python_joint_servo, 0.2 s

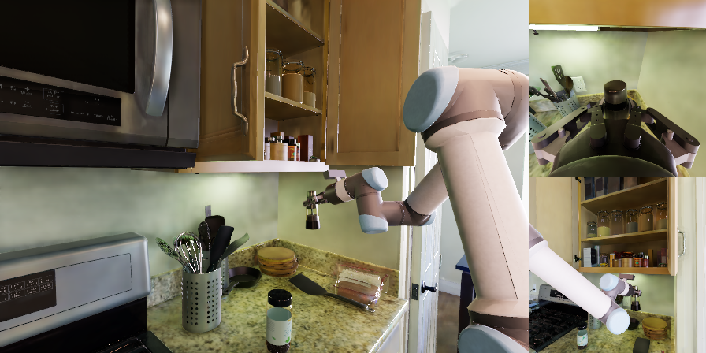R joints -222 -67 109 -197 -61 -13, 686 -282 354, 91 -17 -38, -19 -98 0, 42. Camera 135 583 494, 68 -73 -4, -73 -68 2
arm.servo_j([-3.880, -1.167, 1.903, -3.434, -1.066, -0.227])
arm.gripper.move(0.042)

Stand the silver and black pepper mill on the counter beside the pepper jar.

arm.servo_j([-3.823, -1.004, 2.049, -3.758, -1.084, -0.201])
arm.gripper.move(0.002)
